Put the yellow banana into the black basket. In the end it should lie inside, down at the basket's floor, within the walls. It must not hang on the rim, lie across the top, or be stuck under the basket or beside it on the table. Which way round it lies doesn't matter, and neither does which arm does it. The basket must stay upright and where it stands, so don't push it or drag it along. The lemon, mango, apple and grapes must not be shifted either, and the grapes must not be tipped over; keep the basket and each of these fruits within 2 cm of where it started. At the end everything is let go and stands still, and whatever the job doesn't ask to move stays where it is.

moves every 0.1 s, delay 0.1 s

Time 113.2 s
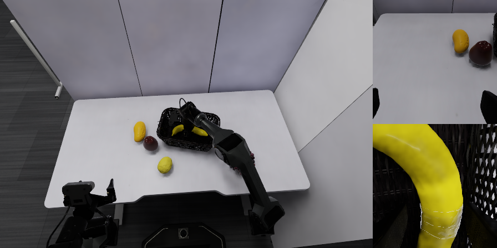C557 R505726388503598520521480596057 L423676304490551585599505509100

R502426490510500506500
R504426486510500506500
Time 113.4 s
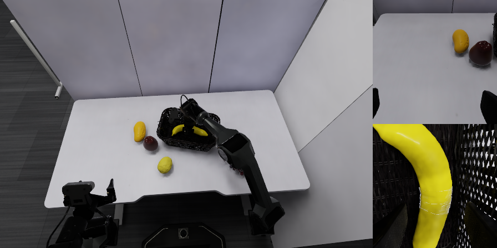C557 R505716387500597524521476595057 L423676304490551585599505509100

R508433482509500506500
R511439481509501506500
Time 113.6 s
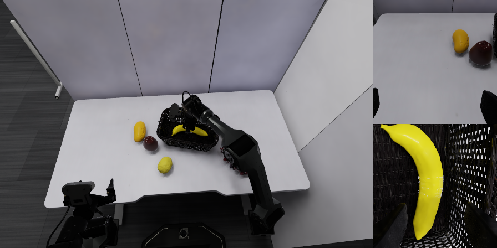C557 R505704385497596528521473594057 L423676304490551585599505509100

R508459487507501504500
R504476495505501503500
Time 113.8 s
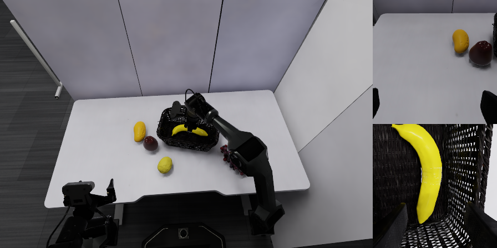C557 R507696381495595531521471593057 L423676304490551585599505509100

R501488500504501502500
R501492502503501501500
